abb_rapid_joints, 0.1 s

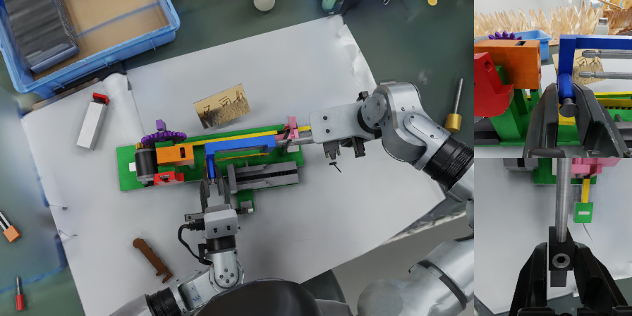R joints -68 -82 57 -9 21 35 71, 263 -223 88, 3 18 -98, 99 -17 0, 20. L joints -32 34 -75 -19 -22 -4 71, 270 14 88, 99 -16 -1, -16 -98 -9, 14. Camera 155 4 824, 17 -5 -98, -30 -95 0
T_ROB_R: MoveAbsJ [-68.3,-81.8,57.4,-9.2,20.7,35.1,70.8], vmax, fine, tool0;
T_ROB_R: g_MoveTo 20.0;
T_ROB_L: MoveAbsJ [-32.5,34.2,-75.0,-18.6,-22.3,-4.2,71.3], vmax, fine, tool0;
T_ROB_L: g_MoveTo 13.9;

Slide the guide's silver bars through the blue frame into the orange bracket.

T_ROB_R: MoveAbsJ [-68.6,-81.5,57.5,-9.0,20.2,34.5,71.1], vmax, fine, tool0;
T_ROB_R: g_MoveTo 0.0;
T_ROB_L: g_MoveTo 0.0;
